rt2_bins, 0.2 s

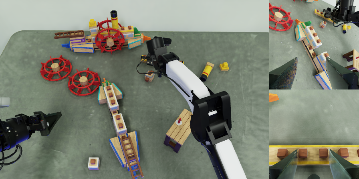R 654 -129 35, 72 -17 -67, -22 -98 1, 45. L 275 212 208, 69 -51 -51, -20 -81 54, 43. Camera 5 -8 708, 58 0 -81, 1 -100 0

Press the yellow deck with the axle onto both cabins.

0 115 131 151 129 129 121 255 128 128 128 128 128 128 129
